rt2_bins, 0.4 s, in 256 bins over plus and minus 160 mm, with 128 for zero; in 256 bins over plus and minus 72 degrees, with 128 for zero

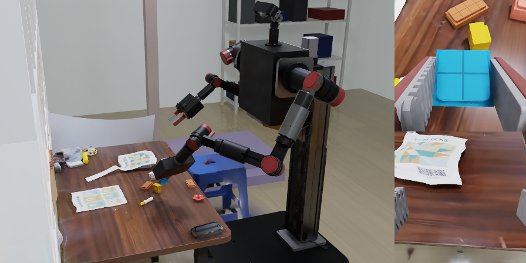R 316 -400 169, 79 1 -61, 3 -100 2, 70. L 508 70 98, 22 -65 -73, -95 -30 -2, 31. Camera 946 1676 904, -32 -88 -34, -94 34 0

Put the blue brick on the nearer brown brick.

0 128 128 128 128 128 128 0 127 127 130 127 128 127 183
